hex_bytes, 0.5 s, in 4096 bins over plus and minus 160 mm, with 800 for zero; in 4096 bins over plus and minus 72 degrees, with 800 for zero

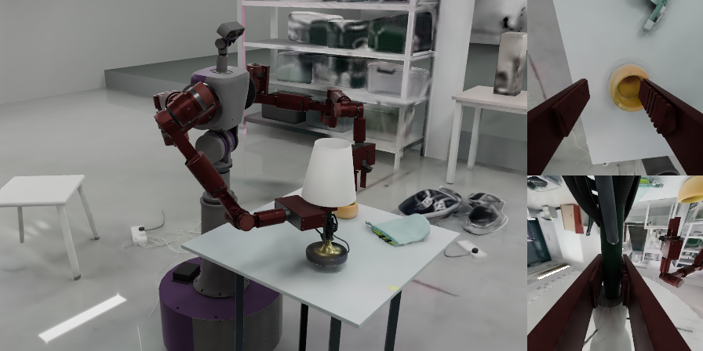R 211 645 1488, 89 3 46, -46 1 89, 15. L 368 730 1880, 3 99 -11, -68 -6 -73, 51. Base. Camera 848, 0 34 94, 100 0 0

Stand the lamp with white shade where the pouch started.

8AE4F36F98858077FCFFF62180496486E75D7846FD800800800
